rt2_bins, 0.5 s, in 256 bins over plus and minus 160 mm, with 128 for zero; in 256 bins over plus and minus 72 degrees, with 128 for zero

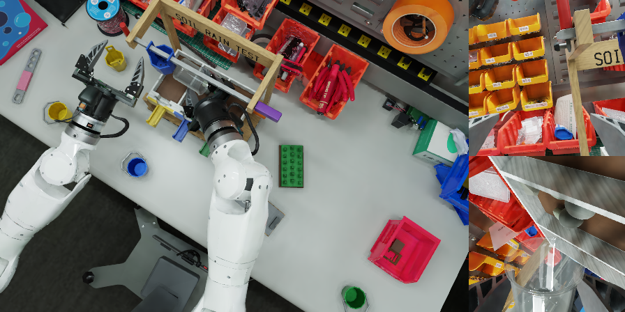R 723 124 182, 60 72 -34, -73 33 -59, 53. L 691 290 212, 98 0 18, 2 -99 -16, 81. Camera 488 -102 921, 16 8 -98, 47 -88 0

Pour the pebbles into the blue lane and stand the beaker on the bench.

0 125 134 125 99 107 125 130 128 128 128 128 128 128 0
